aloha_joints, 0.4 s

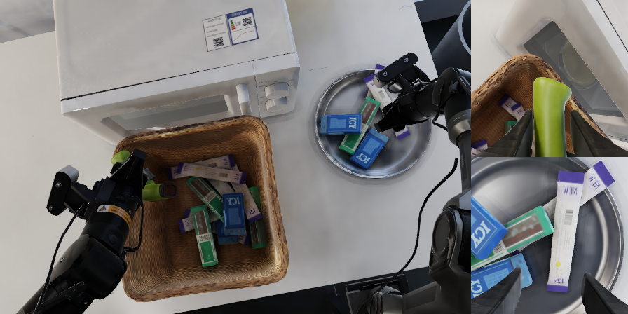R joints -23 109 -72 11 50 -48, 375 -402 86, 20 7 -98, 35 -94 0, 53. L joints -43 80 -66 37 55 -114, 309 116 256, 67 -3 -74, 57 -62 54, 31. Camera 158 -104 889, 22 6 -97, -16 -98 -10
[-0.758, 1.401, -1.152, 0.646, 0.964, -1.982, 0.31, -0.397, 1.901, -1.263, 0.188, 0.873, -0.845, 0.53]

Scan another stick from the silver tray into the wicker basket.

[-0.758, 1.401, -1.152, 0.646, 0.964, -1.982, 0.00, -0.391, 2.043, -1.268, 0.167, 0.757, -0.834, 0.46]
